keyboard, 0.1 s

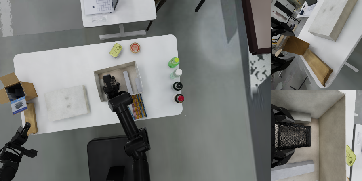R -154 1309 113, -12 90 43, 97 1 25, 76. L -678 1182 -153, -11 71 69, -80 35 -49, 60. Camera 1366, 1 100 6, 100 -1 0

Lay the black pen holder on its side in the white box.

R> a2 s1 x40 L> x1
